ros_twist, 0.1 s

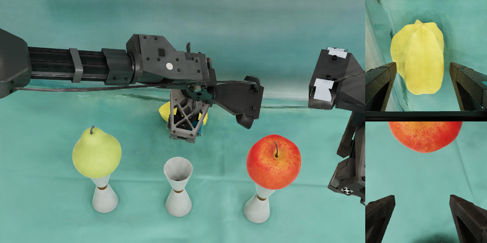R 49 -213 203, 17 31 -94, 93 -36 5, 54. L 271 -9 51, 41 4 -91, -90 18 -39, 53. Camera -295 -19 715, 63 2 -78, 4 -100 0

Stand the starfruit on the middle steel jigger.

right_twist: {linear: {x: 0.000, y: 0.000, z: 0.000}, angular: {x: 0.00, y: 0.00, z: 0.00}}
right_gripper: {position: 0.054}
left_twist: {linear: {x: -0.001, y: 0.000, z: -0.005}, angular: {x: 0.00, y: 0.00, z: 0.00}}
left_gripper: {position: 0.054}
